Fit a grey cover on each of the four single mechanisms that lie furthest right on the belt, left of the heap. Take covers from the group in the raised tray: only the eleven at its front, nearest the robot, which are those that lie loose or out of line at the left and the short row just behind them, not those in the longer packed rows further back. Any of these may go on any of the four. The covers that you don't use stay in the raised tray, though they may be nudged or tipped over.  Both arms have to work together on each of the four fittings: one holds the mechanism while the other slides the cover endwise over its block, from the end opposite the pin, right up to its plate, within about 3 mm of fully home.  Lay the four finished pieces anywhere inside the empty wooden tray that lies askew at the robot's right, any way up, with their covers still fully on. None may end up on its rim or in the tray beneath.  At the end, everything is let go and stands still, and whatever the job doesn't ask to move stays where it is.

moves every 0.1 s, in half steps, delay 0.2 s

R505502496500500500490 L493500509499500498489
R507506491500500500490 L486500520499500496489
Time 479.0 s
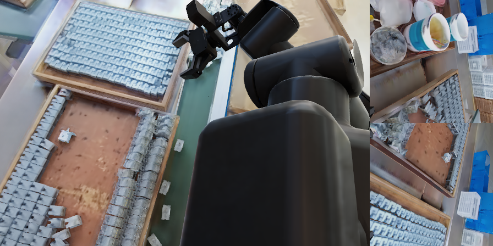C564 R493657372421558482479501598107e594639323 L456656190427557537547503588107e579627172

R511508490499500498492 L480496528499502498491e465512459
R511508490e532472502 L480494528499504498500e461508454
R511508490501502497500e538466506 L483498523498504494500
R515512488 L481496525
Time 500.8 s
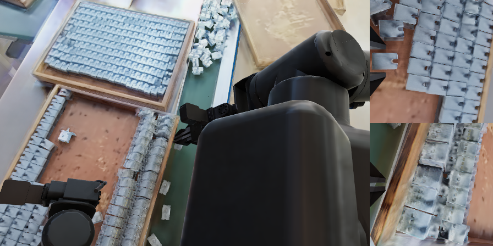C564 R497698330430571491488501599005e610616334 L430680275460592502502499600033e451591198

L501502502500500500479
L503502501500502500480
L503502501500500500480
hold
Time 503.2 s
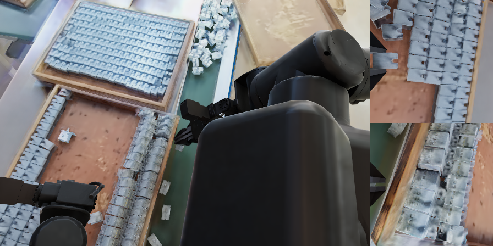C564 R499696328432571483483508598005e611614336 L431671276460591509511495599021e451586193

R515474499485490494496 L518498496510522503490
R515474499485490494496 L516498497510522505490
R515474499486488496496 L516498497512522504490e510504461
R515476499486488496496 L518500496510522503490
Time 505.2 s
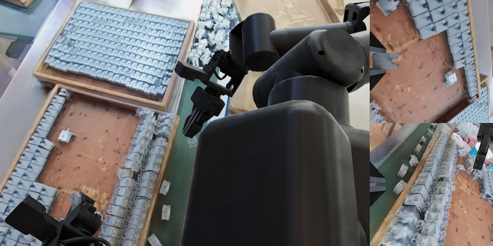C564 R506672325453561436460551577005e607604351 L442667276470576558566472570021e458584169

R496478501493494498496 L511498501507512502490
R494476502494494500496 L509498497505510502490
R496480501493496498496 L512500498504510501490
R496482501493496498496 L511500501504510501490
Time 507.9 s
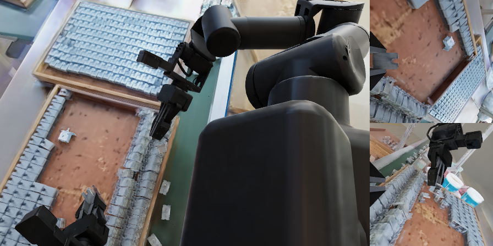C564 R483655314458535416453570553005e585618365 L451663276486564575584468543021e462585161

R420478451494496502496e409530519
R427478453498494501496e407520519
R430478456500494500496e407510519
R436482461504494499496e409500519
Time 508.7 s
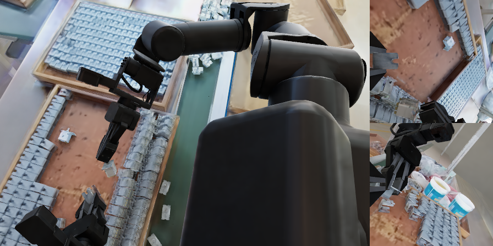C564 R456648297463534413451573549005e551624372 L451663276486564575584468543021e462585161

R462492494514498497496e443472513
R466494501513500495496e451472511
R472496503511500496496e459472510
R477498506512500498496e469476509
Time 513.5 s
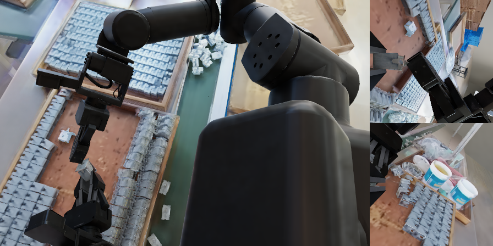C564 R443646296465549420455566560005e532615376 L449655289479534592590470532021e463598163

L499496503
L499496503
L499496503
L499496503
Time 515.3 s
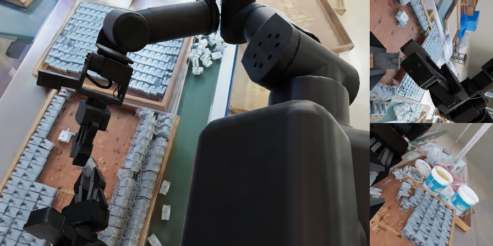C564 R444645296469545416447565554037e532616376 L451654290491530595594471518021e462597164

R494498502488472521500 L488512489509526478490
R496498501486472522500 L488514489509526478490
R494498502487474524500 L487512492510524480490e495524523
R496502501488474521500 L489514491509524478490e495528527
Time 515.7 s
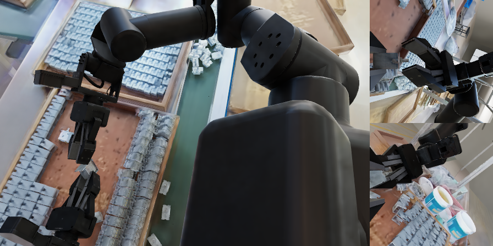C564 R444645296482532407428560534039e530617374 L450653289515520597589456495021e461598165

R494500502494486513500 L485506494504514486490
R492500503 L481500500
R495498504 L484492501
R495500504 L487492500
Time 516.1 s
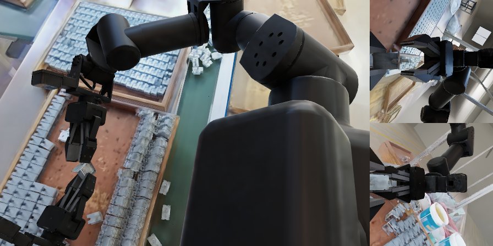C564 R444645296493524403418553519039e527619372 L448652289531512594582447480021e460601170

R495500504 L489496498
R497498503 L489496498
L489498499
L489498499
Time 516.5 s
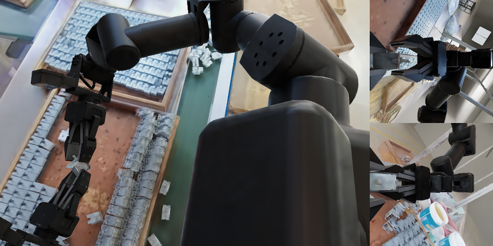C564 R443645296493524403417553520039e527619372 L446649290531512594583447480021e459599171

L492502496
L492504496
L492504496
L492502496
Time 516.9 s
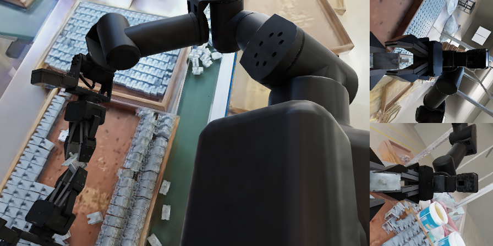C564 R443645296492524403417553520039e527619372 L445647290531512594583447480021e459598171

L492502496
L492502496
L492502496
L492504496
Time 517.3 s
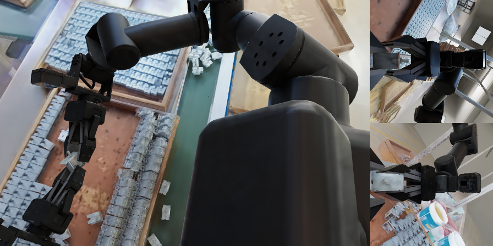C564 R443645296492524403417553520039e527619372 L444646291531512594583447480021e458597171

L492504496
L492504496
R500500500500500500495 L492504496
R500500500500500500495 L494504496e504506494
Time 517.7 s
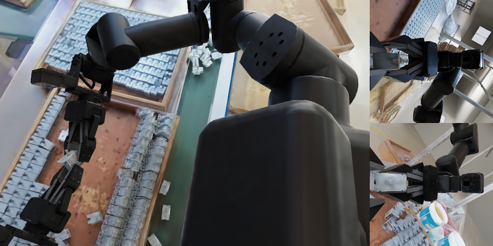C564 R443645296492525403417553520039e527619372 L443645291531512594583447480021e458597171

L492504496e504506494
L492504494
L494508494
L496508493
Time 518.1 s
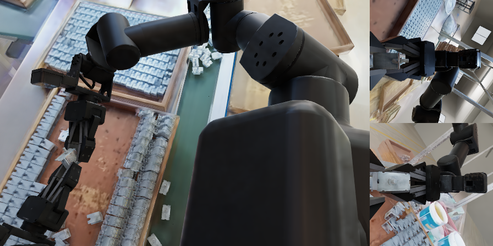C564 R443645296492525403417553520035e527619372 L443644292531512594583447480021e458597171

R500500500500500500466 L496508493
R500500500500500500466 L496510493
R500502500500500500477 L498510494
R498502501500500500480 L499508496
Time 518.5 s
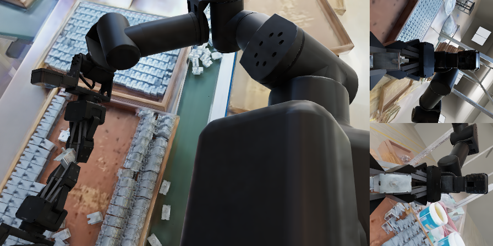C564 R443645296492524403417553520024e527619372 L442643292530512594583447480021e458597171

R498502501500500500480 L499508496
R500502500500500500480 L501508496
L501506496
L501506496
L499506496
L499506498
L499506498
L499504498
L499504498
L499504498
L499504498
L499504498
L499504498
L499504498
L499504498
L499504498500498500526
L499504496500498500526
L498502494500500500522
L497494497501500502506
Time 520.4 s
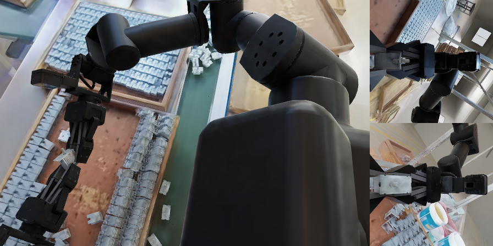C564 R443645296492524403417552520021e527619372 L442645291530513595582446481032e458597171

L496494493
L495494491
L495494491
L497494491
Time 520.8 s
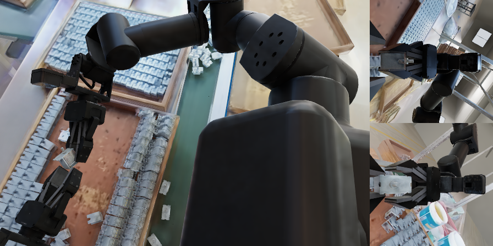C564 R443645296492525403417552520021e527619372 L441645289530513595582446481045e459597170

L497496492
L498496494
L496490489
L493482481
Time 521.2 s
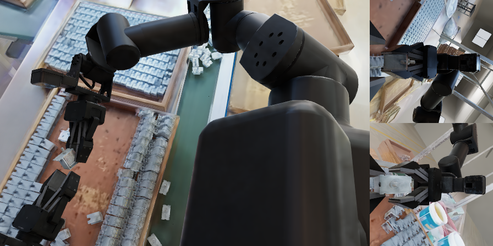C564 R443645296492524403417552520021e527619372 L441644288530513595582446482045e459597168

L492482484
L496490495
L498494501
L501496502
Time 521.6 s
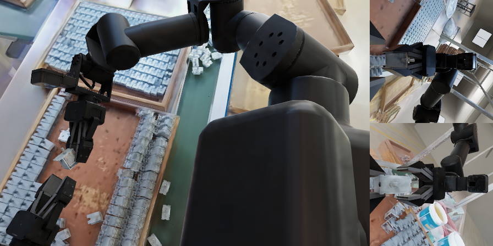C564 R443645296492524403417552520021e527619372 L440643285530513595582446482045e460595166

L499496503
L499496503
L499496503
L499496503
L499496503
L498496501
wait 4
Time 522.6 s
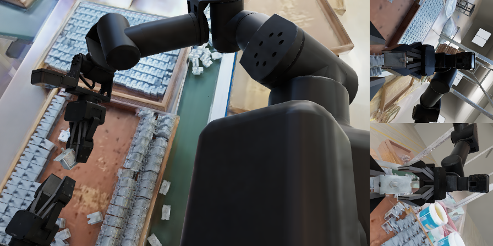C564 R443645296492524403417553520021e527619372 L440642285530513595582447481045e460595166

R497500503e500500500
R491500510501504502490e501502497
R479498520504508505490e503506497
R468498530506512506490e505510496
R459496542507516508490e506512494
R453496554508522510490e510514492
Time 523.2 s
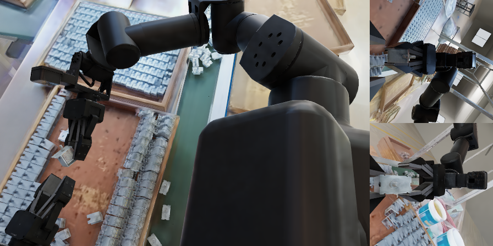C564 R441645298489526404417551523021e528620372 L440642285530513595583447481045e460595166

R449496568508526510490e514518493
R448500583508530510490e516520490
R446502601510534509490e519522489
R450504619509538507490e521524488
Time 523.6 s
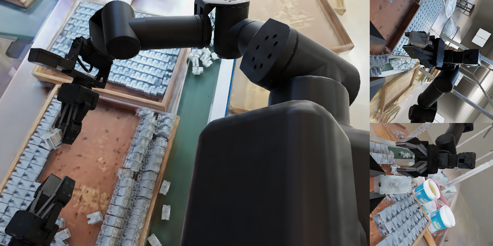C564 R432645309473530408419544538021e530623370 L440642285530513595583447481045e460595166

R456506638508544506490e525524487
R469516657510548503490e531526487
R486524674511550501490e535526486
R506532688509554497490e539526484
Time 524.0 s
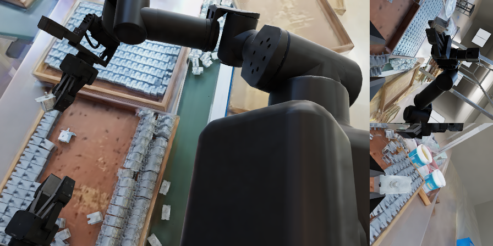C564 R423646334448534422431536562021e534628368 L440642285530513595583447481045e460595166

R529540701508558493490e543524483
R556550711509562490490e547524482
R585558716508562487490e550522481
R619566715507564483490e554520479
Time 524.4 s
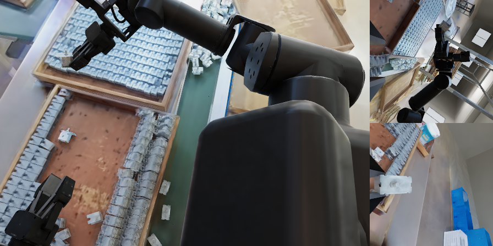C564 R425654372424542450461532586021e542633365 L440642285530513595583447481045e460595166

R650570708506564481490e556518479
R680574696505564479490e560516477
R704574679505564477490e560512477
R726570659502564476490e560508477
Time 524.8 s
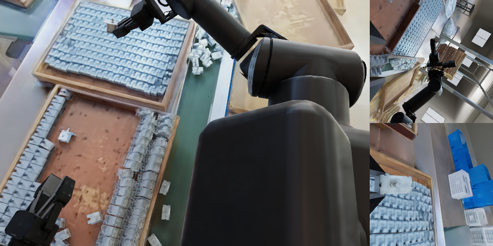C564 R451667415416554489506529596021e553637360 L440642285530513595583447481045e460595166

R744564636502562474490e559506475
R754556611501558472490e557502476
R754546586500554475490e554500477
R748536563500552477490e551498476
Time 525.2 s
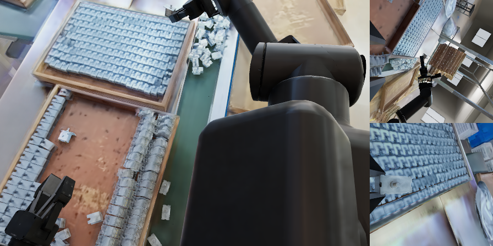C564 R497681445431568524550521584021e564639355 L440642285530513595583447481045e460595166

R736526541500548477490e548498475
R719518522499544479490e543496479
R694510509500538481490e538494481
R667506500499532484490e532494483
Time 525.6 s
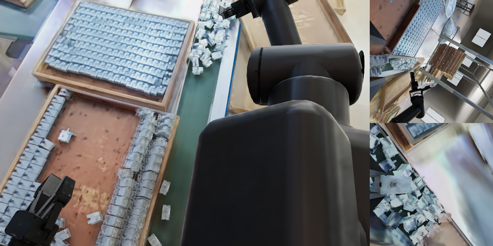C564 R545688456456578545579510561021e574639351 L440642285530513595583447481045e460595166

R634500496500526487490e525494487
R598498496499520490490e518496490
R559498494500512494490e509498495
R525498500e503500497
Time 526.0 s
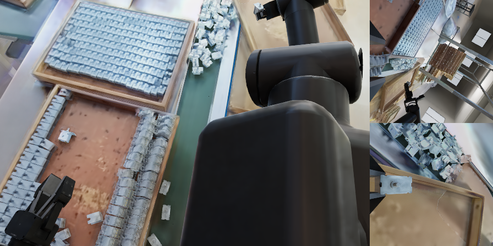C564 R575689456474582551590502543021e580638348 L440642285530513595583447481045e460595166

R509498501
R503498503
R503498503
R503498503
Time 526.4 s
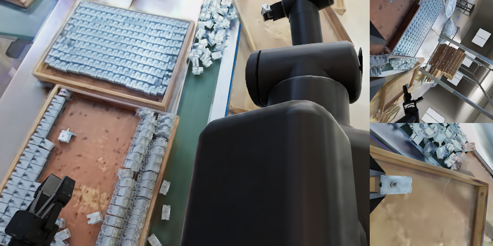C564 R580689455477582552592500540021e581638347 L440642285530513595583447481045e460595166

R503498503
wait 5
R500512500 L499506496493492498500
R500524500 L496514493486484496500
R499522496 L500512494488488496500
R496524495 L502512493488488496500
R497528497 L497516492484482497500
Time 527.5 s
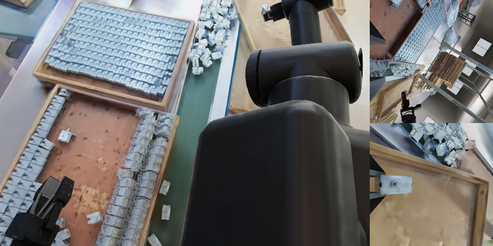C564 R581691456478582553592500540021e580638347 L439643284523518596583445490045e461594164

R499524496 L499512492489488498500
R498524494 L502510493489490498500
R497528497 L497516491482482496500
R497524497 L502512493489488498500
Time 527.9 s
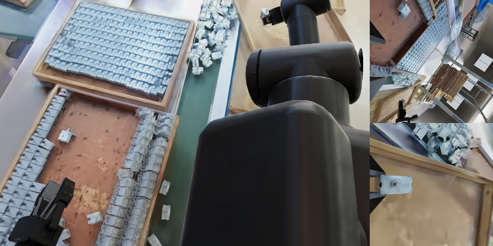C564 R581695456478582553592499540021e579639347 L438645283514525596582443503045e463592161

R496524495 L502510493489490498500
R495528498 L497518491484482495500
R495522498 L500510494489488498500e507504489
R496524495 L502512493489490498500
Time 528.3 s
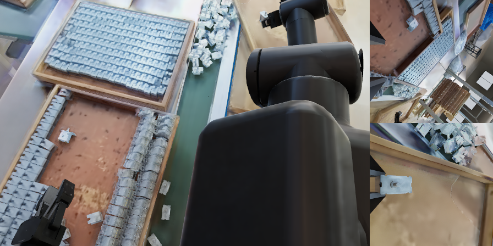C564 R581699456478582553592499540021e578639347 L437648281504535594579442518045e464591159

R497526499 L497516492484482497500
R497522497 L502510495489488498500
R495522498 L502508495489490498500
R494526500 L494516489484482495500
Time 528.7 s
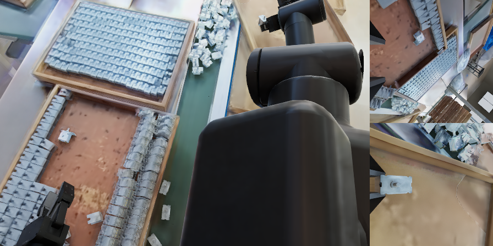C564 R581704456478582553592499540021e577639347 L437650280495543590576443532045e465591157

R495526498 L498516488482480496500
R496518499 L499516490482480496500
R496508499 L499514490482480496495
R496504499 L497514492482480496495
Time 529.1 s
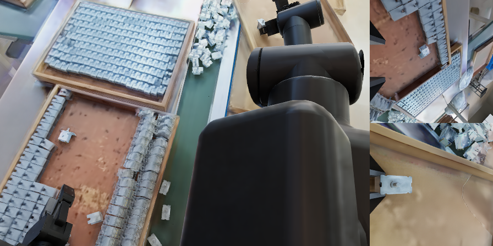C564 R581708455478582553592499540021e577639348 L436653278487552584570445546045e465590157

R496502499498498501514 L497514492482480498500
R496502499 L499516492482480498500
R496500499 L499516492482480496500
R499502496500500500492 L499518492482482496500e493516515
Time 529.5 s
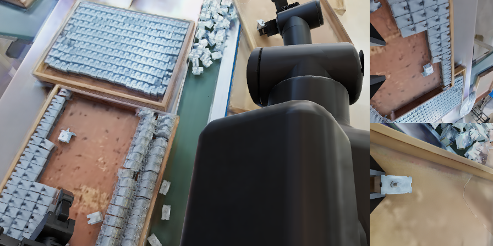C564 R581709456478582552592500540025e576639348 L435656275474565571558452565041e464590158

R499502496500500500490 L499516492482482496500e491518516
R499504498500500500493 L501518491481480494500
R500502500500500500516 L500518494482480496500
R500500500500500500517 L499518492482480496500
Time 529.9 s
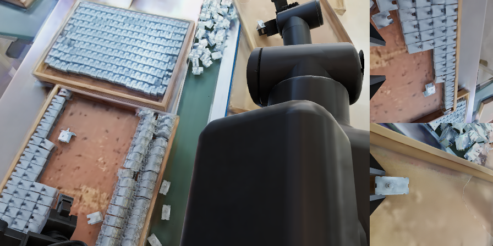C564 R580709456477582552592500540024e576639348 L434660273467575557546460580041e463591161

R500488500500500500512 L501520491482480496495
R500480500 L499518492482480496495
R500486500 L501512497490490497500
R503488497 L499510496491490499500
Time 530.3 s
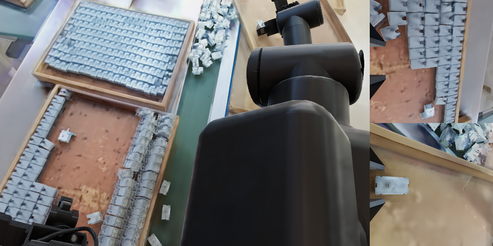C564 R580707456477582552592500540039e577639348 L433663270461583540531471590038e460593166

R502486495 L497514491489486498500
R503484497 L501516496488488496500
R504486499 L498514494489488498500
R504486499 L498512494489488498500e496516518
